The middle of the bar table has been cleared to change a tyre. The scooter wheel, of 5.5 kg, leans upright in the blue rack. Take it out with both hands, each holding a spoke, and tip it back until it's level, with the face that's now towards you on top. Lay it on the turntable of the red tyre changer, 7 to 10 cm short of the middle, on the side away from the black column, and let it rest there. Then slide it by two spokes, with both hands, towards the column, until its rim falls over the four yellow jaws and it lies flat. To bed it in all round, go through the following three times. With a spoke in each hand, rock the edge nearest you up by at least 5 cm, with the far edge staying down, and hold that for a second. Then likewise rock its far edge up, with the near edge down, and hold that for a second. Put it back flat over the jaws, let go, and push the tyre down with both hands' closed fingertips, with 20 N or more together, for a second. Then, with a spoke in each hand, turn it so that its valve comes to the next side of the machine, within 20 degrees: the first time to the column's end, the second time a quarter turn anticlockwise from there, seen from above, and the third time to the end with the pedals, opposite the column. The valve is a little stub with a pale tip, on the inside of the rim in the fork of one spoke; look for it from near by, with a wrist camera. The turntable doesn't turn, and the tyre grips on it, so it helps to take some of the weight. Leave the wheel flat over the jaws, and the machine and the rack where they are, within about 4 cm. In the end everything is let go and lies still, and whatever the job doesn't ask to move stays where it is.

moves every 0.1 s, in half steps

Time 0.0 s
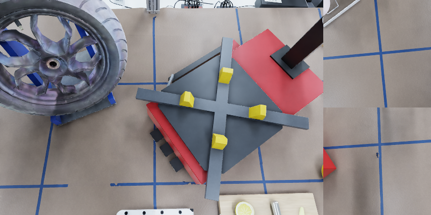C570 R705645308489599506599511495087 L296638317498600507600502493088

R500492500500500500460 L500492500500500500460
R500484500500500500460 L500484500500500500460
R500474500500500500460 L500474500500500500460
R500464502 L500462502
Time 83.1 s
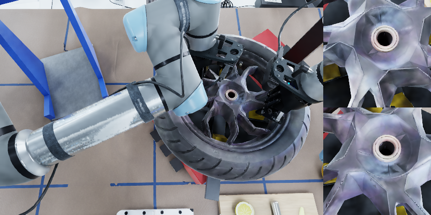C570 R577646297479598502540507591014 L533647318513598483450492414013

R500474510484498509490 L512462512486500504490
R500474510484498511490 L512464512486500506490
R500476510484498511490 L512464512486500506490
R498480510486500510490 L512468512486500504490
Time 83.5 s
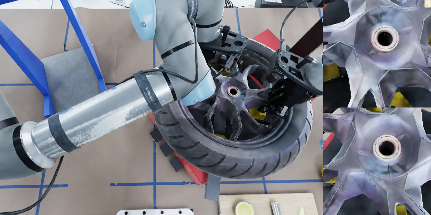C570 R578644298475597494540516590014 L534644319510597476450484415013

R498484508488500508490 L512474512488500504490
R498488508492500506490 L510478510490500502490
R498490506494500504490 L510482508492502502490
R498494506 L510486506
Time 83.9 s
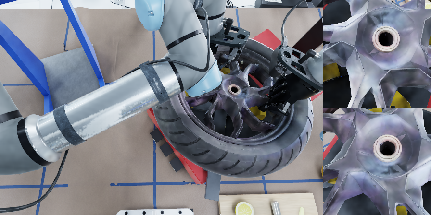C570 R578643299473596490539520590014 L534643320508596472451479415014

R500500500500500500490 L500500500500500500490
L500500500500500500490
hold
R500488500 L500490500
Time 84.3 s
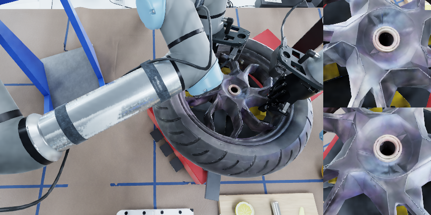C570 R578643299473596490539521590014 L534643320508595471451478416014

R500478500 L500478500
R500468500 L500478500
R498460502 L500470502
R498454502 L500462504
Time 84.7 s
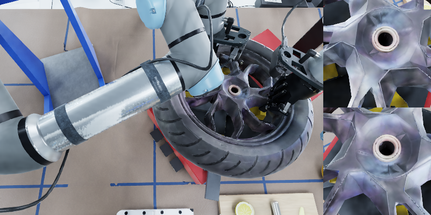C570 R578642298473596490540521590014 L534641319507595471451478416014

R500444502 L502456506
R498440502 L502450506
R498442502 L504446508
R498432502 L504438508
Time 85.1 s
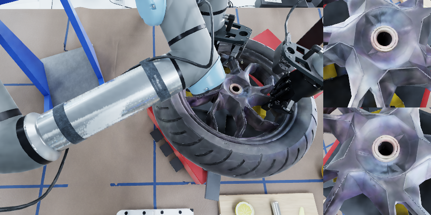C570 R578638298474596490540521589014 L533638318507595470451477416013

R498432504 L504436510
R496440502 L504440510
R498448502 L506450508
R498446502 L506460508
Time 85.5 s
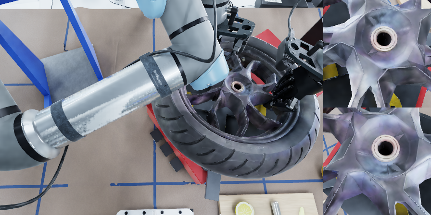C570 R578636298474596489540521589014 L533635318507595470451477416014

R498448502 L506462508
R500446504 L508464510
R498456504 L506472508
R496472502 L506480506
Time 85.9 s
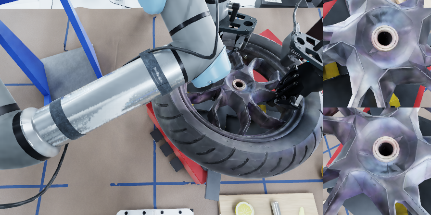C570 R578631299474596490540521589014 L533632319507595470451477416013

R496482502 L506482506
R496488502 L506482506
R496488502 L506482506
R496488502 L506482506
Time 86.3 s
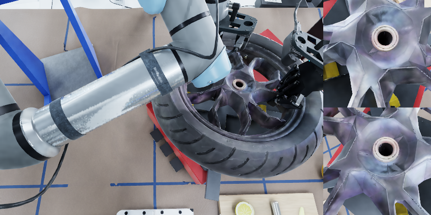C570 R578630299474596490540521589014 L533632319507595470451477416013

R496488502 L506482506
R496490502 L506484506
R496490502 L506484506
R496492502 L506484506
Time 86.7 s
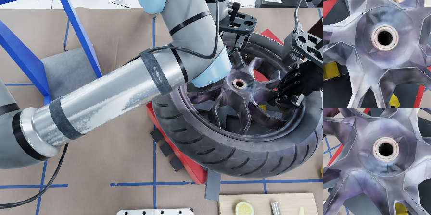C570 R578630299473596490540521589014 L533632319507595470451477416013

R496492502 L506484506
R496492500 L506484506
R494490500 L508478506
R490488500 L510472506
R490492500 L510478506
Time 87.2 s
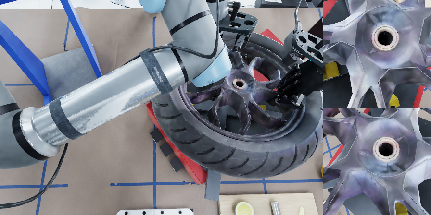C570 R578630299473596490540521589014 L533632319507595470451477416013

R490498500506500500490 L508482506506500498490
R490506498508500500490 L508492504508502496490
R488514496510498500490 L508498502510502496490
R500500500500500500490 L500500500500500500490
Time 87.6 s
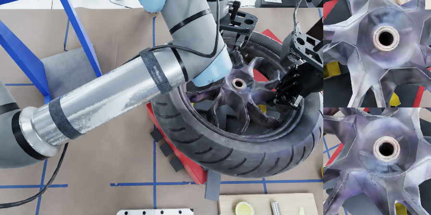C570 R578631298474596492540518590014 L533631319507596472452478415013

R500500500500500500490 L500500500
R502486504 L502486502
R504476506 L504476504
R504466508 L506464508
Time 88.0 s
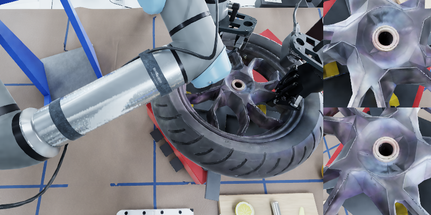C570 R578630298474596491540519589014 L533632319506595471452477415014

R506460510 L508454512
R506454510 L508450514
R506446512 L510446514
R506444512 L510444514
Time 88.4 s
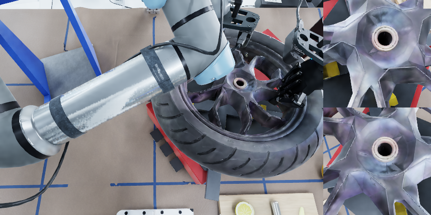C570 R578629299474596491541519589014 L533630319506595470452476415014

R506438512 L513434516
R510426514 L515428517
R508426514 L515420519
R508420514 L517420519
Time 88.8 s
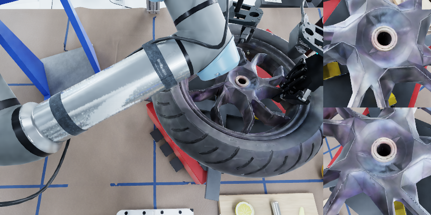C570 R579625300475596490541520589014 L533626319506595470452476415014

R506426514 L515420519
R504438512 L515428517
R502450510 L515428519
R502450510 L515422521
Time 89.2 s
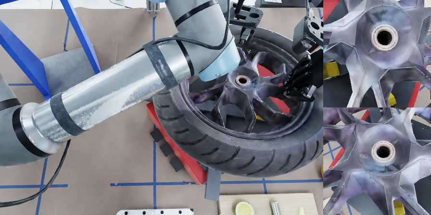C570 R580622300475596490541520589014 L533628319505595469452475416014

R502452510 L515416523
R504448510 L517408525506500496490
R504444512 L519398529506500496490
R504438514 L519392531506500496490
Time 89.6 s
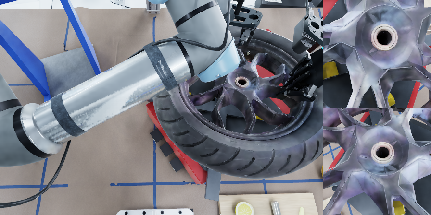C570 R580621300475596490541520589014 L533627319505595469453475416014

R502454510 L517410525506500496490
R500472506 L515422521504500496490
R500480504 L515420521506500496490
R500480504 L515430521506502496490
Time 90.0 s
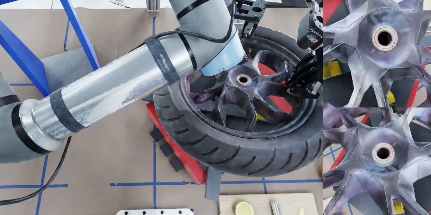C570 R580619300475596490541520589014 L533624320505595469453475415013

R500478506 L515438515504502496490
R500478506 L515436515506502496490
R498486504 L513444516504502496490
R498490502 L512460510
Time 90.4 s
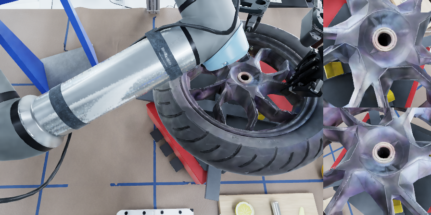C570 R581617301474596491541519589014 L534621321505595470453476415013

R498488502 L512466508
R498490502 L512466508
R498490502 L512466508
R496492502 L512470508
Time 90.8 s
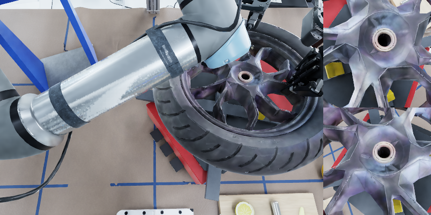C570 R581617301474596491541519589014 L534619321505595470452476415013

R496492502 L510476504
R496492502 L510480504
R496494502 L510482502
R496494502 L510482502
R496494502 L510482502
R494492500 L512476502
R492490500 L512470502
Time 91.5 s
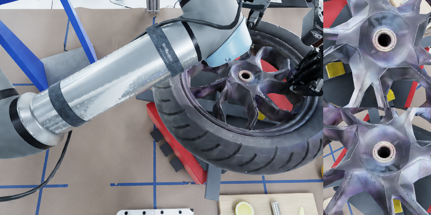C570 R580616301474596491541519589014 L534619322505595470452476415012

R488490496 L510470498
R486492493 L508472494
R486498491 L506480490504500496490
R484506489504500502490 L504486490504500496490
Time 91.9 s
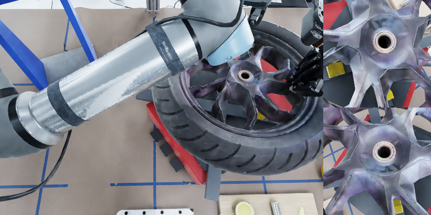C570 R580616301474596491541519589014 L534617321505595470452476415012

R486512489 L502498490506500496490
R500500500500500500490 L500500500500500500492
R500500500500500500490 L500500500
R500500500500500500494 L502496502
